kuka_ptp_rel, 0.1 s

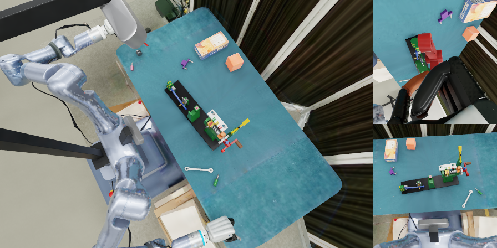R joints -50 -103 83 -97 175 26 1, 229 -546 144, 24 -21 -95, 96 19 20, 17, tips -35 96 111, -58 111 138, -43 77 79, -57 76 66, -73 78 56. L joints 43 -78 -80 -103 151 36 -49, 294 435 276, 46 -62 -63, 87 15 47, 14, tips 12 97 114, 35 117 140, 30 83 80, 44 81 69, 59 84 56. Camera 197 -224 1051, 12 20 -97, 87 -50 0

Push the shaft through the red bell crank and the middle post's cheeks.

R: PTP_REL {A1 0.49, A2 3.52, A3 0.80, A4 -0.53, A5 2.09, A6 0.05, A7 5.29}
R: GRIP(0.0)
L: GRIP(0.0)
